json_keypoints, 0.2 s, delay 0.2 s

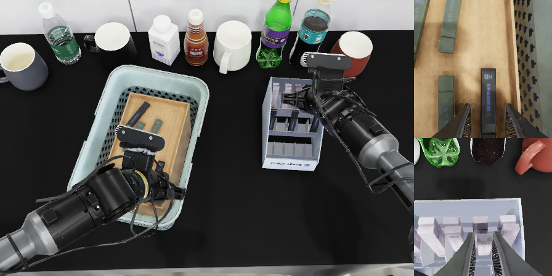R 399 -245 139, 61 -9 -79, -13 -99 1, 13. L 227 80 152, 37 -17 -91, -30 -95 6, 28. Camera -5 4 856, 40 -3 -91, -6 -100 1
{"right": {"points": [326.1, -235.1, 233.7, 401.6, -229.3, 139.2, 397.4, -261.6, 139.4]}, "left": {"points": [182.5, 101.0, 261.4, 220.0, 57.6, 153.3, 234.5, 103.3, 150.7]}}

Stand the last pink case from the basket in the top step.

{"right": {"points": [326.0, -234.2, 233.5, 402.5, -221.8, 138.9, 396.3, -269.0, 139.7]}, "left": {"points": [182.5, 101.0, 261.4, 223.0, 67.2, 152.8, 231.4, 93.7, 151.2]}}
